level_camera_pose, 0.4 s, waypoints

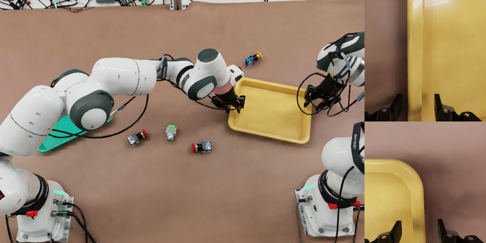R 517 1127 603, -27 94 -20, 94 22 -24, 52. L 191 1142 597, 35 93 -11, 91 -37 -21, 46. Camera 1168, -2 90 43, 100 2 0
R629782401473594480594522476052 L548785399535593489591463479046

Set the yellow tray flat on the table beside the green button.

R627786399471594480594524478042 L547786399535593491591464478039
